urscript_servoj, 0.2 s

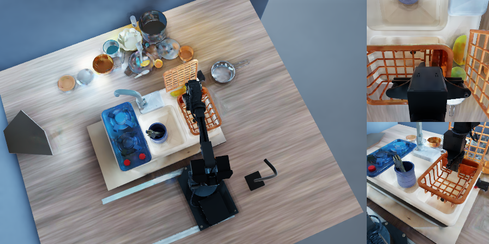R joints -16 -2 19 -1 73 -104, 267 -82 111, 3 1 -100, 100 -3 3, 13. Camera -27 76 1131, 23 -9 -97, -41 -91 -1
servoj([-0.2833, -0.0429, 0.3389, -0.0156, 1.2678, -1.8175])
rq_move(195)

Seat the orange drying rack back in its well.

servoj([-0.2671, -0.0390, 0.3562, -0.0153, 1.2499, -1.7964])
rq_move(255)
